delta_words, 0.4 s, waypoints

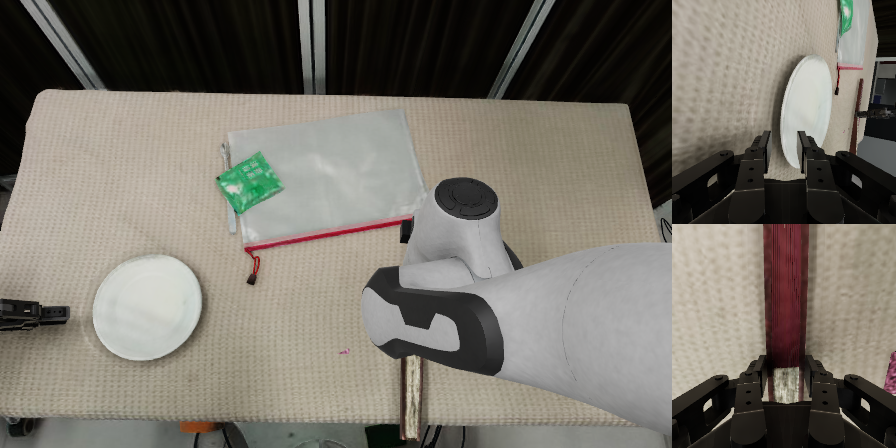R 143 829 152, -2 98 -21, 100 1 -9, 32. L -431 807 142, 81 56 15, 55 -83 10, 24. Camera 860, 2 94 35, 100 -2 0

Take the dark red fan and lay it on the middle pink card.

R right 1 up 2 tipaway 0 close 32 L left 1 up 1 tipaway 0 open 1
